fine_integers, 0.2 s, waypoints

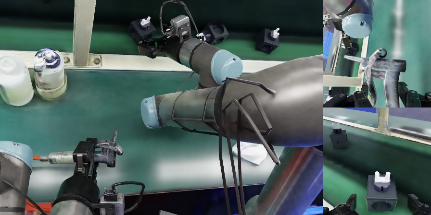R 544 -57 63, 50 59 -64, 77 -64 0, 87. L 147 -6 135, 79 0 -61, -58 -32 -75, 55. Camera -5 0 862, 38 -16 -91, 23 -94 27
54404,-5676,6265,-23189,-10848,-10934,8715,14704,-632,13537,-19809,14155,-9730,5459

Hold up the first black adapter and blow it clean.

52142,-8424,9539,-23188,-10823,-10992,8760,14777,-694,13593,-19703,14176,-9714,1403
